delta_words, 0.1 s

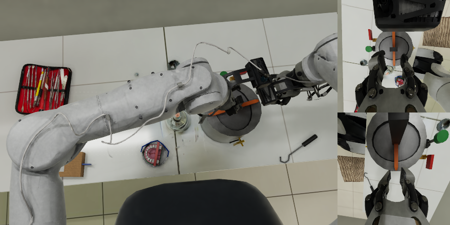R 294 803 261, -48 87 -14, -28 0 96, 26. L 185 726 232, 52 84 16, 29 0 -96, 38. Camera 993, 0 97 26, 100 0 0

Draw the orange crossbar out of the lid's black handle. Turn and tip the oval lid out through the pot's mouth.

R left 2 up 1 away 1 tipaway 0 open 1 L tipaway 0 open 1
